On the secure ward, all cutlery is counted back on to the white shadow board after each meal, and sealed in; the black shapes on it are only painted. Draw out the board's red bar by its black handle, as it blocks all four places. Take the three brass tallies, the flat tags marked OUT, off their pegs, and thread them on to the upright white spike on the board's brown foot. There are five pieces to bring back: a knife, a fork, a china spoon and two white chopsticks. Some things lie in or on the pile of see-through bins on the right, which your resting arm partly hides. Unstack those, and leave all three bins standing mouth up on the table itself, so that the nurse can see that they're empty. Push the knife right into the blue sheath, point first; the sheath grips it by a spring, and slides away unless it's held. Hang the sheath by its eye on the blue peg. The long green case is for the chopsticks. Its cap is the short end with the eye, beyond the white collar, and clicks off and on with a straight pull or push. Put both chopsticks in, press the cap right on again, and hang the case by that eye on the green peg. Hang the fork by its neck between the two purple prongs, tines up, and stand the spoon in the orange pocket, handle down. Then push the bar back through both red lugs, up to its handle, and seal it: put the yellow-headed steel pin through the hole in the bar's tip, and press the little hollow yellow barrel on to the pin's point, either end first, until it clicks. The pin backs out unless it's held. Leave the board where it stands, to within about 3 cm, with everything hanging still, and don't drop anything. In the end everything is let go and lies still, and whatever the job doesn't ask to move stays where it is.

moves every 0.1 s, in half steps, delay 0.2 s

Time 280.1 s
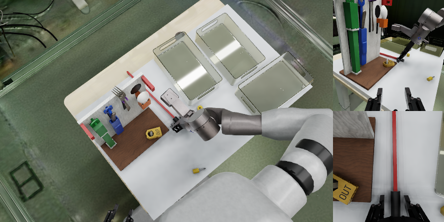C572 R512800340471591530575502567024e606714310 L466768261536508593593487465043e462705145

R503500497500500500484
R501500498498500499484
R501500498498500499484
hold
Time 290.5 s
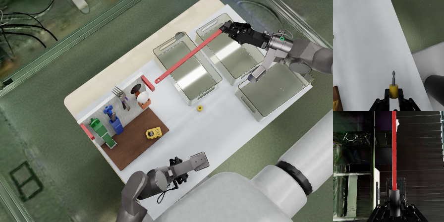C572 R549725398410501544500400501018e624663321 L515784295549582530538511408015e444727203

L431466506524482477490
L454478504514488486490
L452478501511488487490
L449462506518488481490
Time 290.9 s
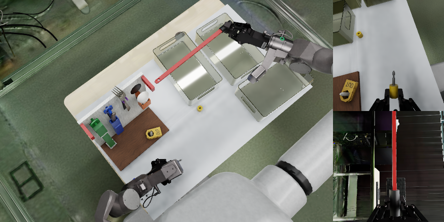C572 R549725398410501544500400501018e624663321 L503779296555569547550517415015e441723187

L449476504512490490490
L461484502509492493490
L464478504511492489490
L443472504513488488490
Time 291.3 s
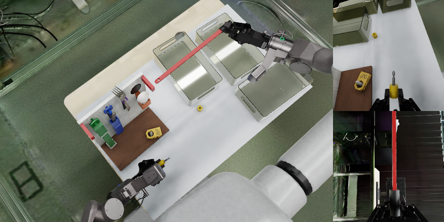C572 R549725398410501544500400501018e624663321 L496772297559558556557520420015e439720179

L433466507516486485490
L429466508517486483490
L429468508516486485490
L435470508514486486490
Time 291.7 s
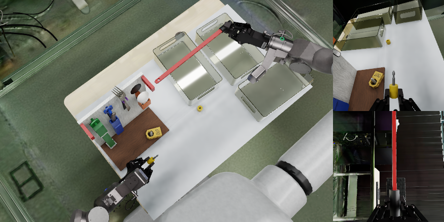C572 R549725398410501544500400501018e624663321 L485765299560544567565521427015e438717174

L436470510514486486490
L434470512516488485490
L446478508512490490490
L453484506510492491490
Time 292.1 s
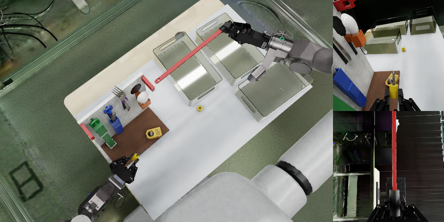C572 R549725398410501544500400501018e624663321 L472758301558529576574521436015e438715171

L457480505511492489490
L443476509514488486490
L436468510518486481490
L457480507513490488490
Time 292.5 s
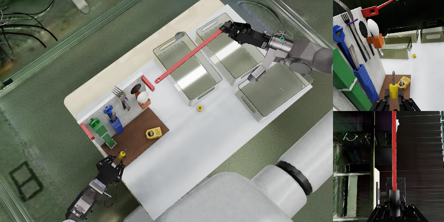C572 R549725398410501544500400501018e624663321 L463754302555518582580519443015e438715171

L458482504514488486490
L451472501521486478490
L443478498522482476490
L451484494522482476490
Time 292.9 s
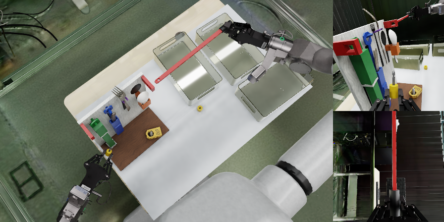C572 R549725398410501544500400501018e624663321 L453748303549500587586515452015e441717172

L459484489522484474490
L462488488522482474490
L465484496522482476490
L471482504522484476490
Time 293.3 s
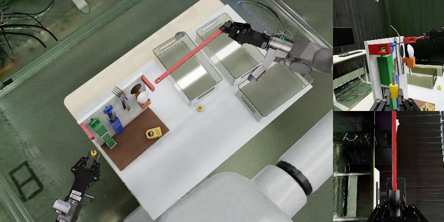C572 R549725398410501544500400501018e624663321 L444744301536478591593506465015e445721174

L482482515514490486490
L494486521503496497490
L499484521
L500482517
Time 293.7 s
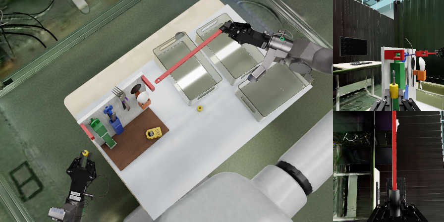C572 R549725398410501544500400501018e624663321 L440743303526467591596498472015e449725177

L501482515
L503482516504500500490
L503482516
L502488511
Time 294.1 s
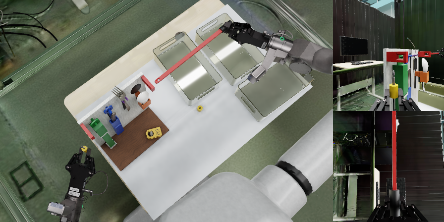C572 R549725398410501544500400501018e624663321 L440741306526467591596498472015e449725178

L500494506
L501496503
L501496503
L501496503
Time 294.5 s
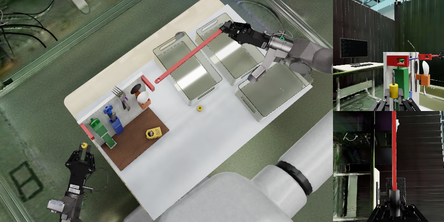C572 R549725398410501544500400501018e624663321 L440739307526466590596499472015e449726180

L501496503
L501496503
L502496501
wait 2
R495500496
R492498493
R492500493
R494502493
R493502491
R494502493
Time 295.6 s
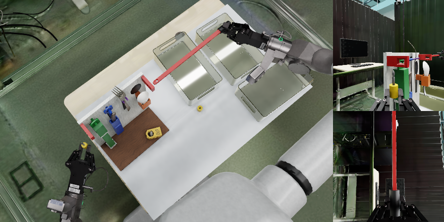C572 R547724396410500543500400501018e624662321 L440739307526466590596499472015e449726180

R495504492
R493506491
R491506490
R500500500500500500490
